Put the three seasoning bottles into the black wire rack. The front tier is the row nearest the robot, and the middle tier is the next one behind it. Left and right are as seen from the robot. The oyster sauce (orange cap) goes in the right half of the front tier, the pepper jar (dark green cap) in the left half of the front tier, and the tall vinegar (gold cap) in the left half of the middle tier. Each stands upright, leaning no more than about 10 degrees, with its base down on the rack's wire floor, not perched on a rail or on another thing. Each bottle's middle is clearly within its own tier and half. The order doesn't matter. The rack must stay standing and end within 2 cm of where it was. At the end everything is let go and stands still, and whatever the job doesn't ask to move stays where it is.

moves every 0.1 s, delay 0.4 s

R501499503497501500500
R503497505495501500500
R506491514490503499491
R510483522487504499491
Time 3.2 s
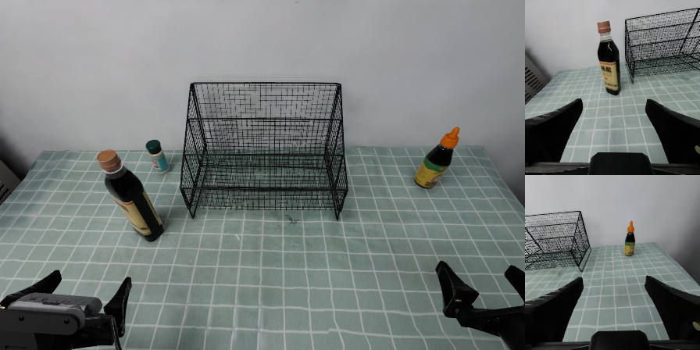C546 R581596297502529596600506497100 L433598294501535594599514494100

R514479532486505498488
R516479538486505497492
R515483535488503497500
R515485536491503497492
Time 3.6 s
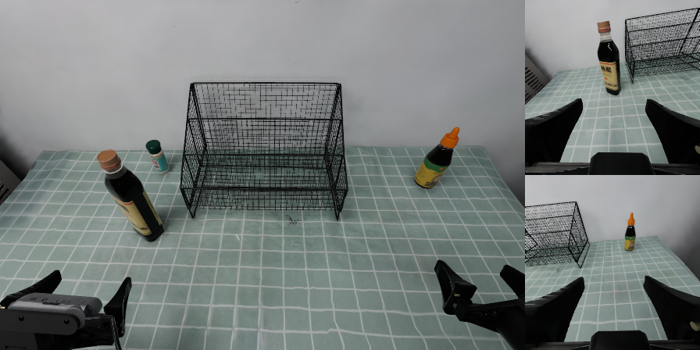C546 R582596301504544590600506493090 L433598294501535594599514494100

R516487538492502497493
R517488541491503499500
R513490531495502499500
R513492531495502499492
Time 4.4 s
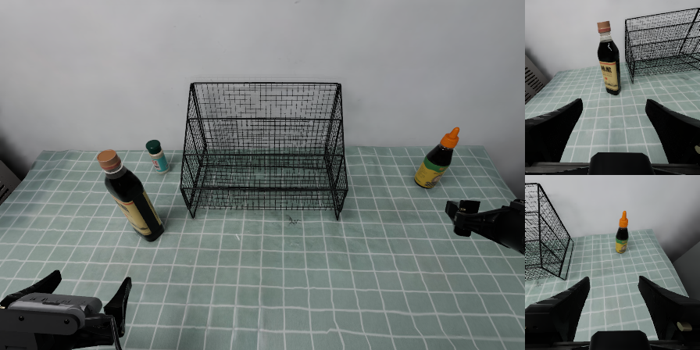C546 R590589323510562578599501486073 L433598294501535594599514494100

R514497534497501500494
R517497541497501500500
R513497530
R513498531498500500500
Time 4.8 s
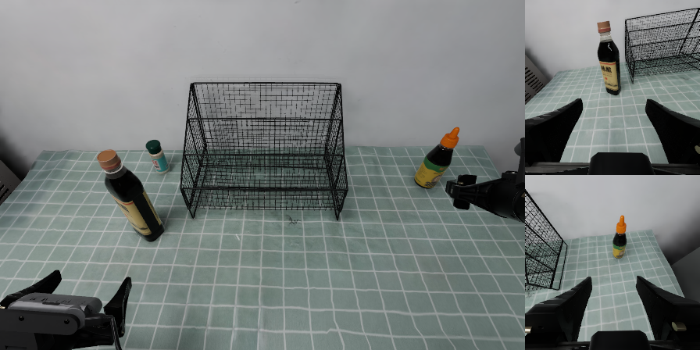C546 R594588333511566574599500485068 L433598294501535594599514494100

R514500534
R515500539498500500500
R513500530
R511501526
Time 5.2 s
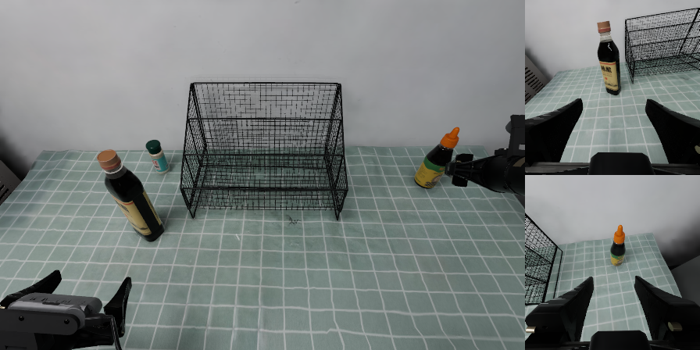C546 R597588344512568572599499485065 L433598294501535594599514494100

R510502523499500500500
R509502522
R508501518
R507500515499500500500
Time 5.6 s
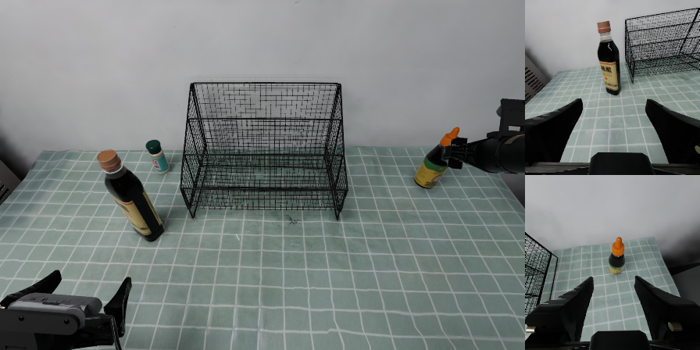C546 R601589356511570571599500485065 L433598294501535594599514494100

R507500512
R507500511
R506500510
R506500510
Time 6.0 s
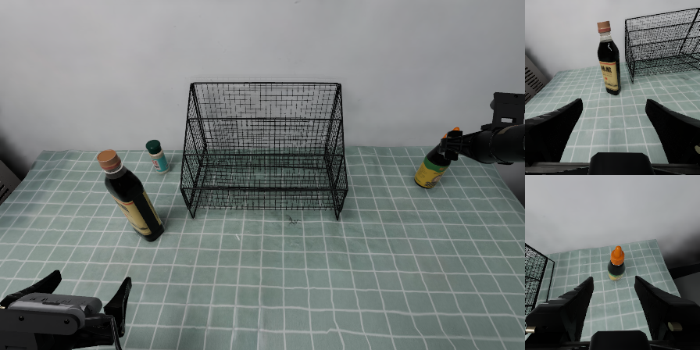C546 R603591361511571570599500485065 L433598294501535594599514494100

R506500510
R505499508
R505499505
R504498503
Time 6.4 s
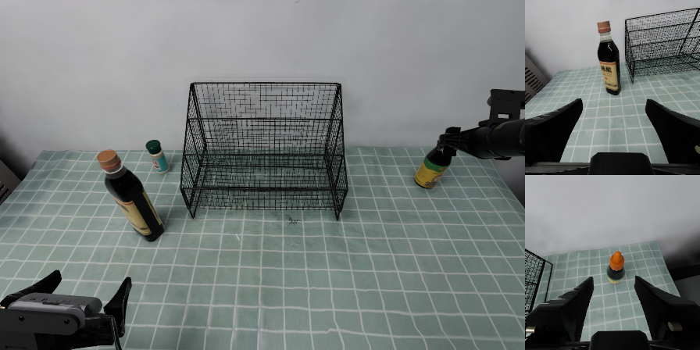C546 R603591364510571570599500485065 L433598294501535594599514494100

R504498502
R503498502
R503498502
R503498501
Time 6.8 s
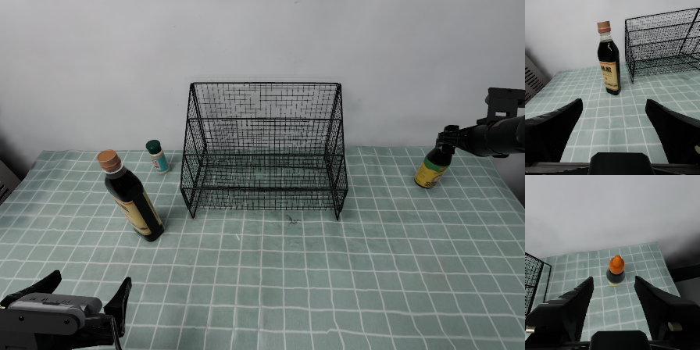C546 R604592365510571570599500485065 L433598294501535594599514494100

R502499500
hold
hold
hold
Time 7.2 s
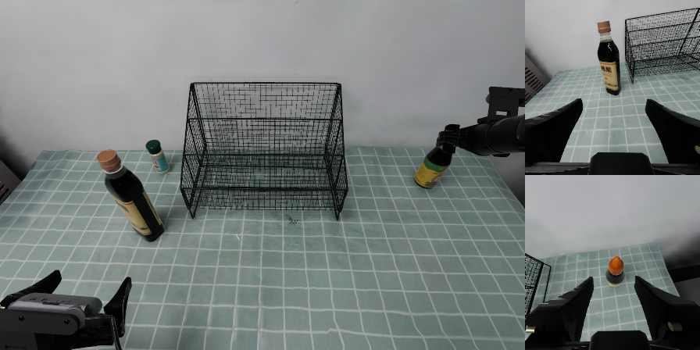C546 R605591366511571570599500485065 L433598294501535594599514494100

R502504505
R504509510
R506515521
R507518529500500500500
R507514528
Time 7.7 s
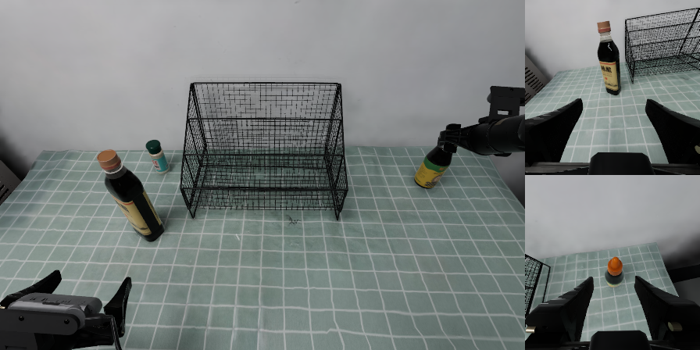C546 R605591366511571570599500485065 L433598294501535594599514494100

R505510523
R502504515
R500500509
R499498505502500500460
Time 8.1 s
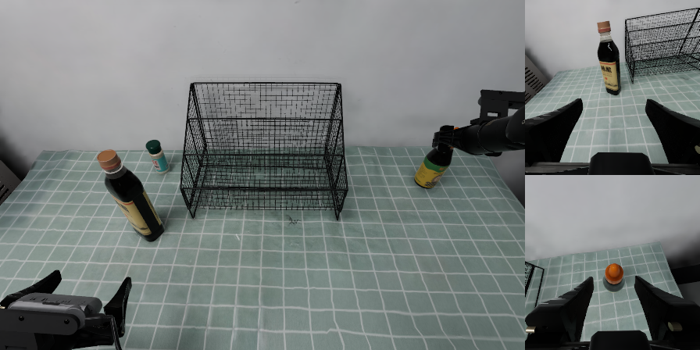C546 R607598373510573568599500485065 L433598294501535594599514494100

R499497504502500500460
R499497503502500499460
R499497503501500499467
R499497503501500499468
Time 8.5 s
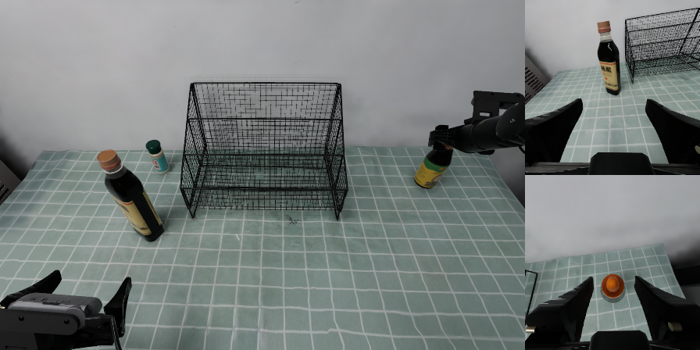C546 R608600376510573568599500485042 L433598294501535594599514494100

R499497503502500500468
R498488502
R497479501502499499490
R489461496501498499490
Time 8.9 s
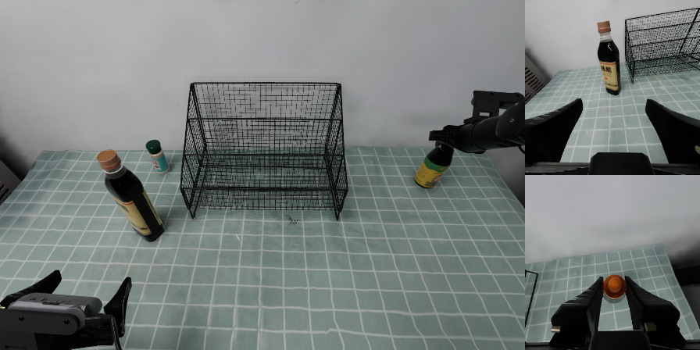C546 R608600376510573568599500485032 L433598294501535594599514494100

R482444492502497499490
R470430487504496499490
R463425484505495499490
R456430480504495500490
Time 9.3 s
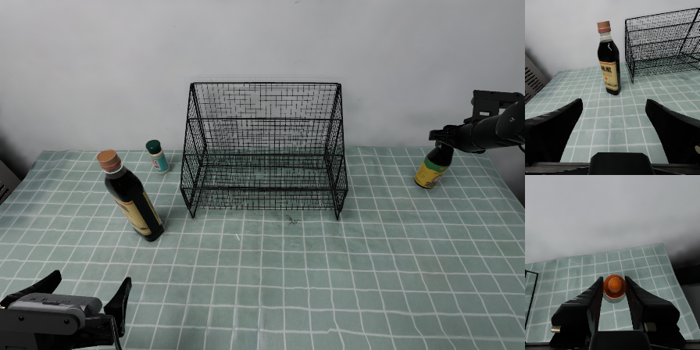C546 R607599375510574566599500485032 L433598294501535594599514494100

R453437477503495500490
R451443474503495500490
R449446473503494500490
R454452475504494500490
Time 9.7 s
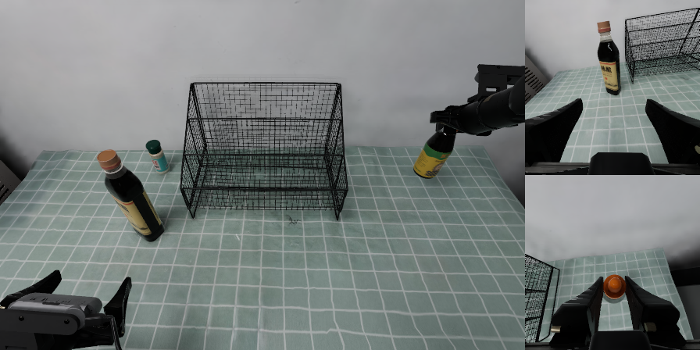C546 R596581371506574567600500491032 L433598294501535594599514494100

R460458478504495500490
R464462481504496500490
R477470487504498499490
R476472487504498500490
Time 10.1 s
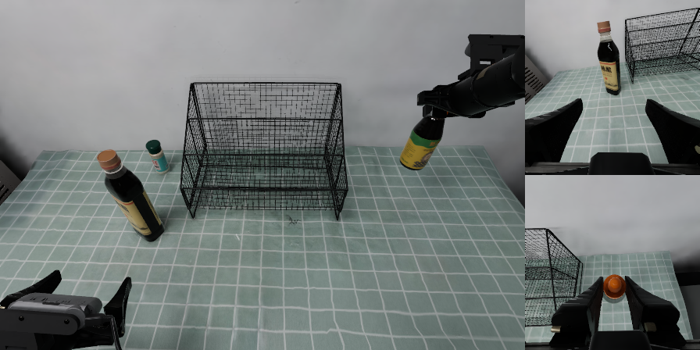C546 R577566362500574567600501499032 L433598294501535594599514494100

R471472485504497500490
R466469483504496500490
R474472486504497500490
R474475487504497501490
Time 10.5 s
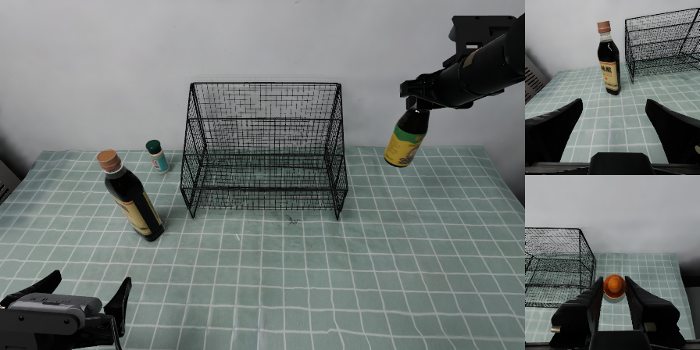C546 R568561359497574567600501503032 L433598294501535594599514494100

R470478487504497501490
R465479486504496501490
R473480489504497501490
R473484492504497501490
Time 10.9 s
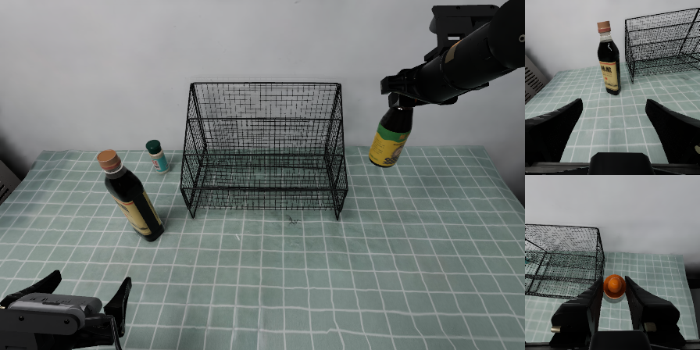C546 R558557355494575566600501508032 L433598294501535594599514494100

R470489494504497500490
R468493495504497500490
R472494496503498501490
R477495498503499501490
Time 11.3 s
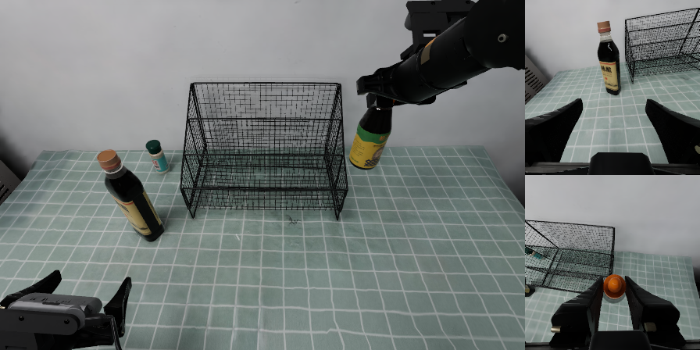C546 R547555351490574566599501513032 L433598294501535594599514494100

R481494500504499500490
R485494501504499500490
R487494501504499500490
R489492501504499501490
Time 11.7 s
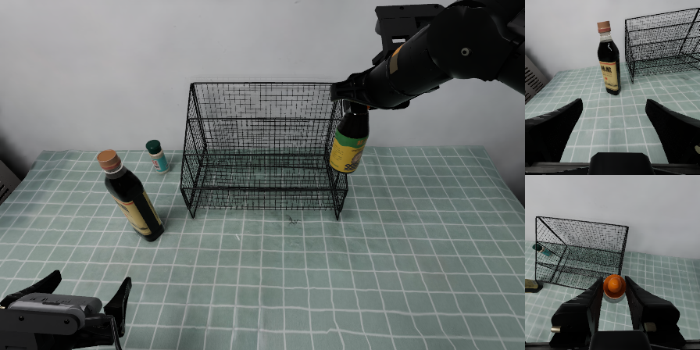C546 R535557349488574566599501517032 L433598294501535594599514494100

R491490502505500501490
R491489502505500501490
R492489502505499501490
R492490502504499501490
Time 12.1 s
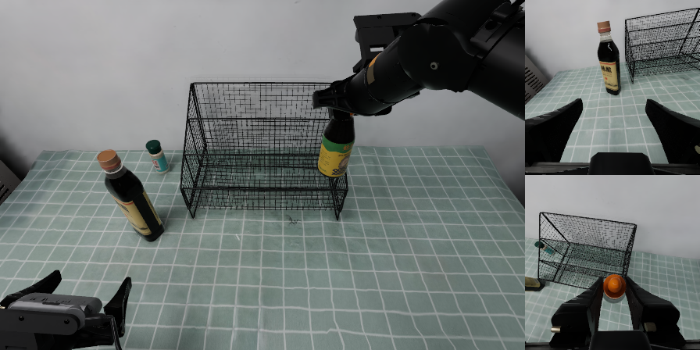C546 R531559349488575566598500518032 L433598294501535594599514494100

R493489502504499501490
R496489502504500501490
R499488502504500501490
R500487502504500501490
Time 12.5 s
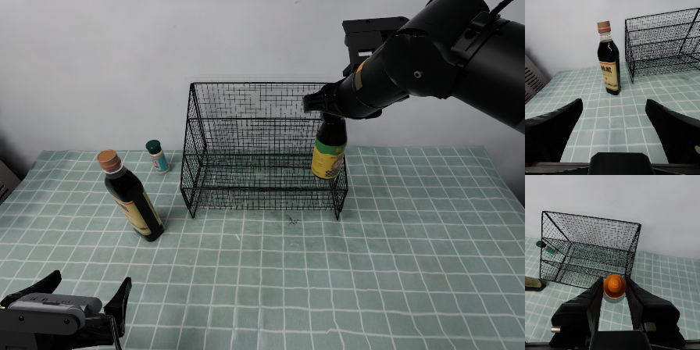C546 R528560349488574566598500519032 L433598294501535594599514494100

R501487502505500501490
R501487501504500501490
R501488501504500501490
R501490500503500501490
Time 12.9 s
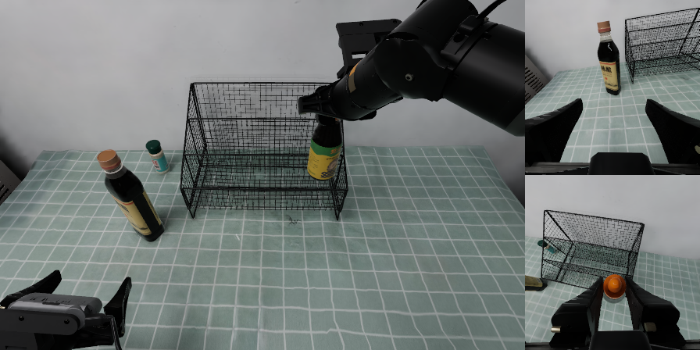C546 R527560349488574566598500519032 L433598294501535594599514494100

R500492499
R500495499
R500498499
hold
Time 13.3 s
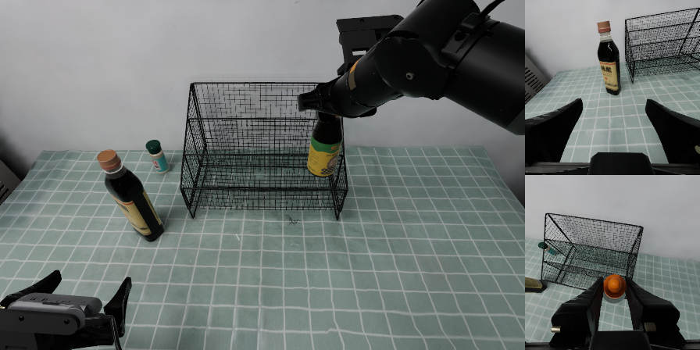C546 R527558349488572568598499519032 L433598294501535594599514494100

hold
hold
hold
R493504504
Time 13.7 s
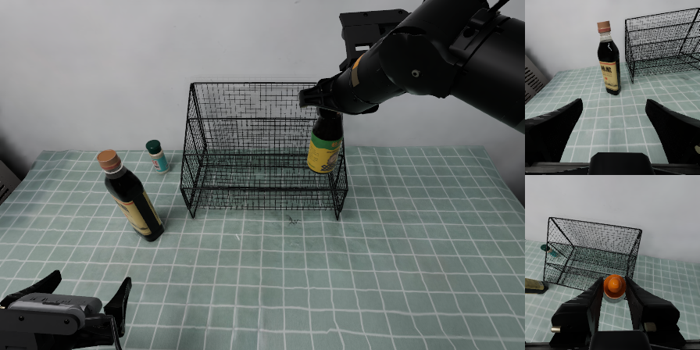C546 R527557349487571569598500519032 L433598294501535594599514494100

R486508508
R479517512
R475527516
R481534512
R488537508
R495543504
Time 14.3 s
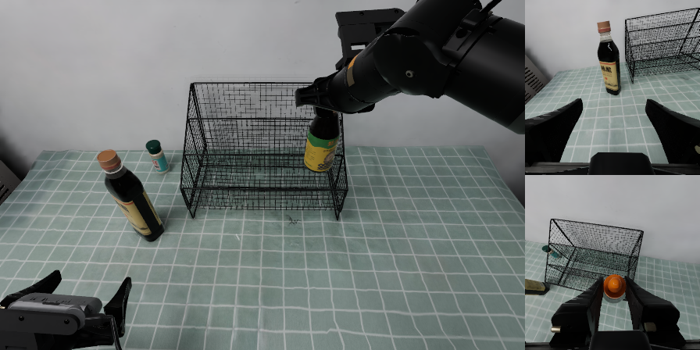C546 R524558351487571569598500519032 L433598294501535594599514494100

R498545502
R499540501
R499535501
R499530501
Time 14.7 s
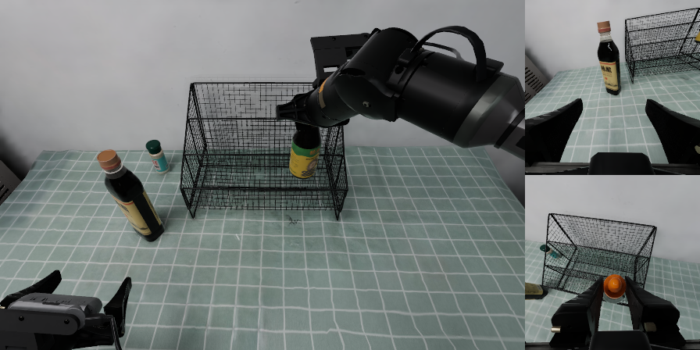C546 R519569354487571569598500519032 L433598294501535594599514494100

R500527501
R500524501
R500521500
R501519500
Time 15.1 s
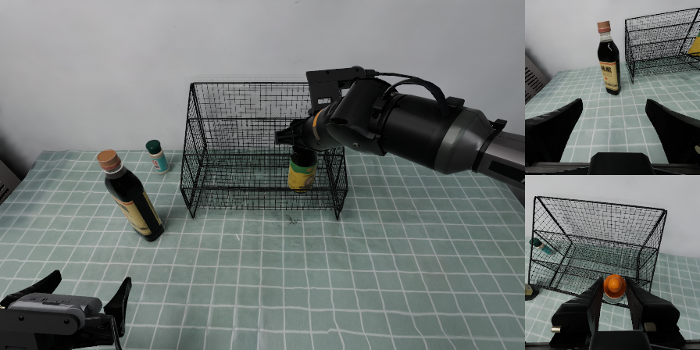C546 R519578354487571570598500519032 L433598294501535594599514494100

R501518500
R502517500
R502517500
R502517499
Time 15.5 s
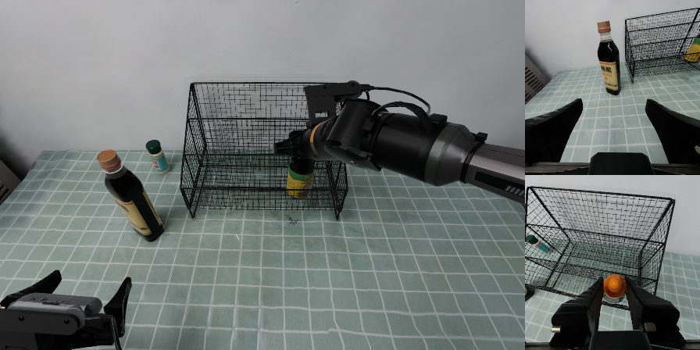C546 R519583354486570570598501519032 L433598294501535594599514494100

R502514499
R502512499
R502509499
R503509499
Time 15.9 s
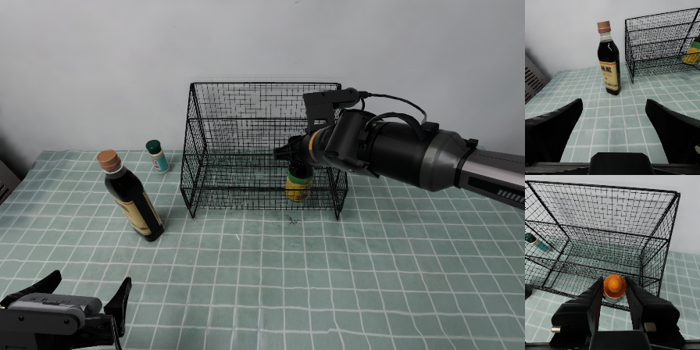C546 R519586354486570570598501519032 L433598294501535594599514494100

R503509499
R503509499
R503507500
R502505500
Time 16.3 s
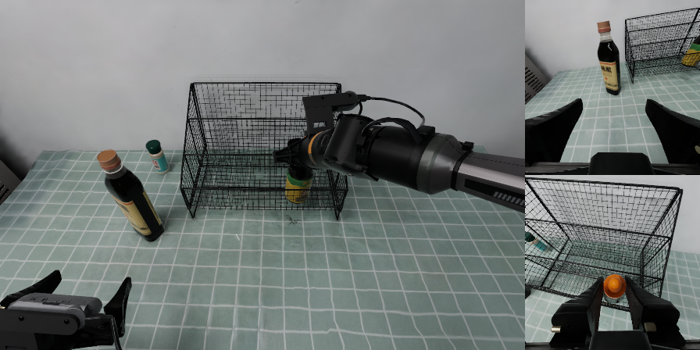C546 R518587354486570570598501519032 L433598294501535594599514494100

R502502500
R502501500
R502500500
hold
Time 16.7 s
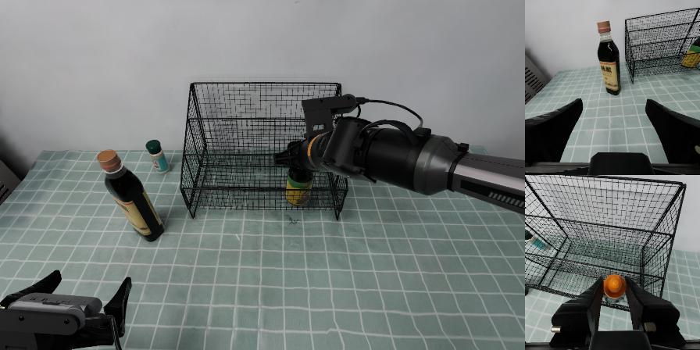C546 R519589354487571569598500519032 L433598294501535594599514494100

hold
hold
hold
hold
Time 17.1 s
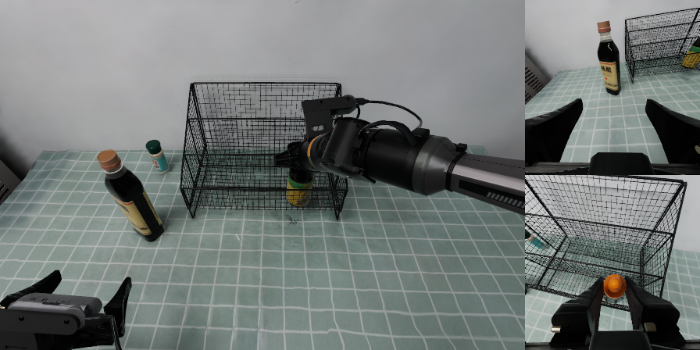C546 R519589354487571569598500518032 L433598294501535594599514494100

R500500500500499501521
R500500500500499501521
R499500499501499500518
R500502499
R501504499
R501505499
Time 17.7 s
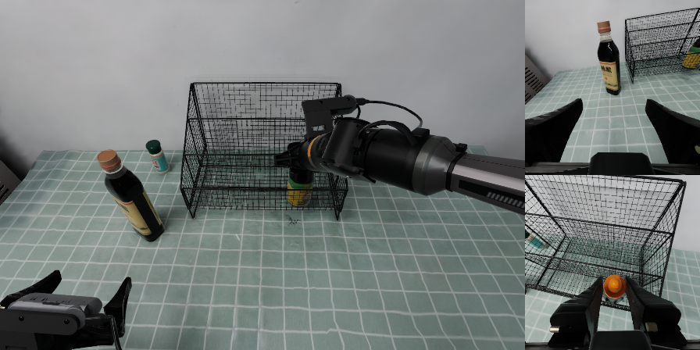C546 R519588354487571570598500519050 L433598294501535594599514494100

R501504499
R502498492 L499496503498499500500
R502491486 L498493506497498501500
R504486482498496501500 L496483513494498502490
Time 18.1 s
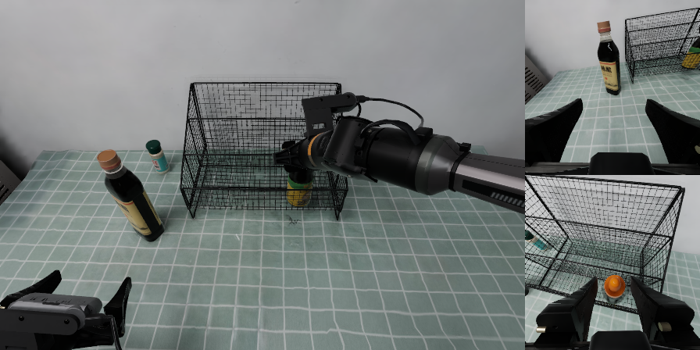C546 R519588354486570570598500519052 L433598294501535594599514494100

R504484481497493502500 L495474519493497502490
R508487480497488503500 L494467526493498501488
R512488481497485504500 L495466530493497501493
R510492488498489503500 L495476522496500499500
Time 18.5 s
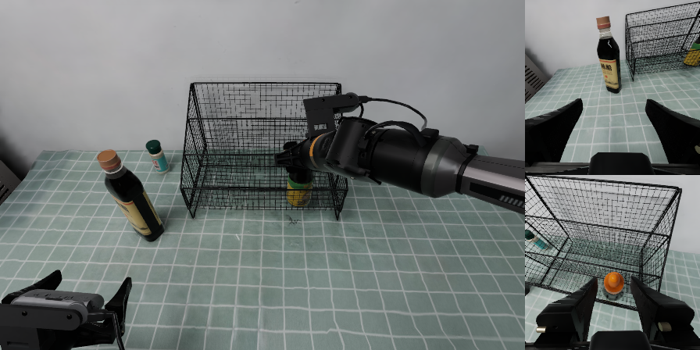C546 R519584350484570570598501522052 L433596296499542591599516494093

R511492490500490503500 L496481521496500499492
R506496494500494502500 L496488515497503499492
R504498497500496501500 L497490512499504497495
R507496495501494502500 L498484518498507496500
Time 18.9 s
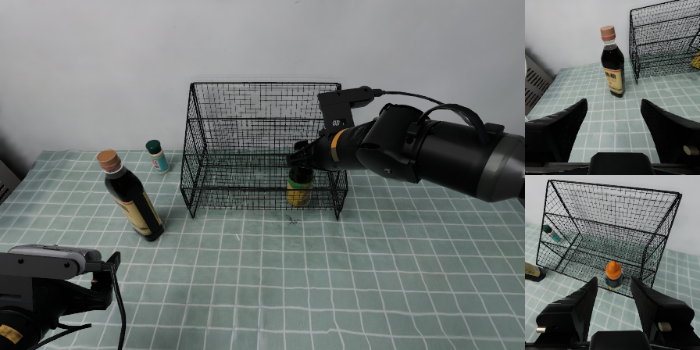C546 R522580345473571565594505534052 L431588302496548588599516495084

R508496495501495502500 L501485517499508496500
R512494494502494502506 L501479526501511495493
R515494493502493503506 L500478531501513494493
R514495494502493502500 L500481528500512494500
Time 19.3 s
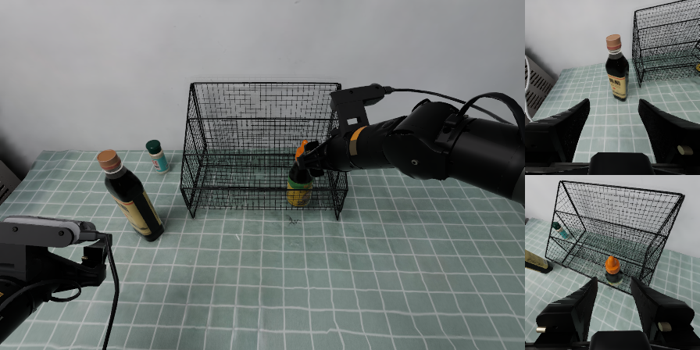C546 R524579343468571563591506540052 L429584307498552585599516493076

R516495494503493503500 L500480530503515492500
R519495494505493503500 L500482533504518491500
R524495494506493502507 L503483536507522489500
R525495495507494503507 L505484536509523489500
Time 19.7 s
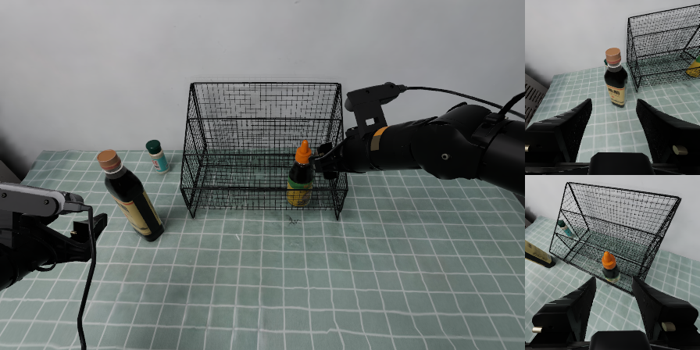C546 R529578340462569561588508547057 L428578316510552585598511482070

R525496496508495503507 L505488524507516491500
R525498496508495503500 L504491512505508495500
R524498496508495502500 L503494504503503497500
R520499496507495502500 L503495503502502497500
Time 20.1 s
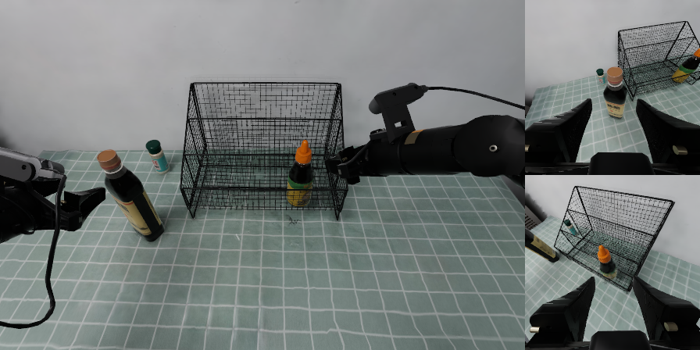C546 R536577338456565562585507552063 L427575325530548582593504464070

R516499496506496502500 L502495502502501497500
R508499497504497502500 L502496502501501497500
R506498497504498502500 L502496502
R506499497504498502500 L501498501
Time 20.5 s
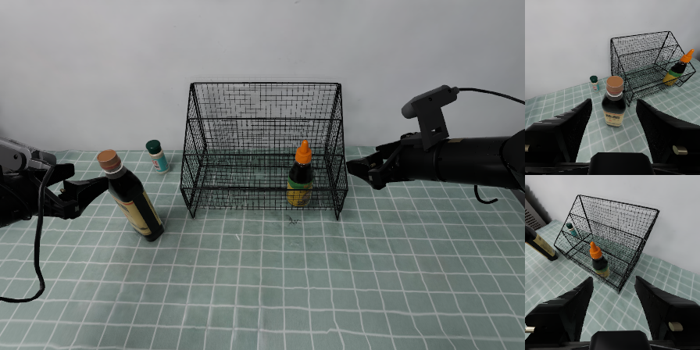C546 R545576338452558566582504556066 L428575328536545581591502458070

R507499497504498503500
R506499498504498503500
R506498498504498503500
R505498498504498502500
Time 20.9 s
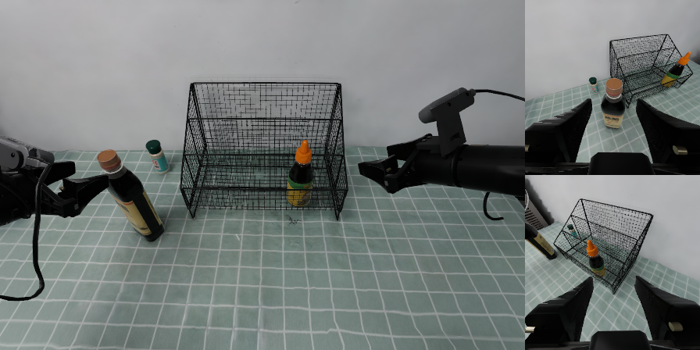C546 R548576337451555568581501558066 L428574328538544582591501457070

R503498498503498502500
R500498498501498502500
R498498499
R498498499
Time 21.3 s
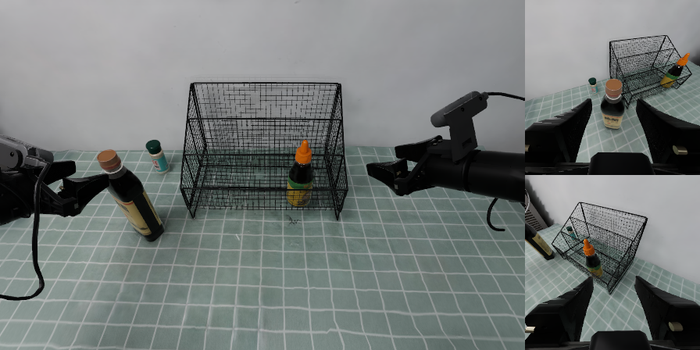C546 R552576337450551570581499558066 L428574328538543581590500457070

R498498499
R498498499
R498498500
hold
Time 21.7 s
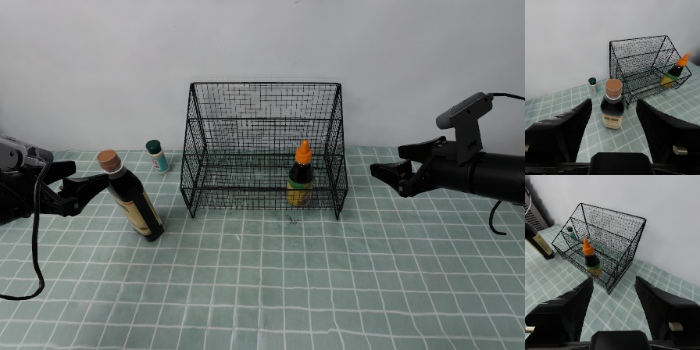C546 R552576337450550570581499559066 L428574328538543581590500457070

hold
hold
hold
hold
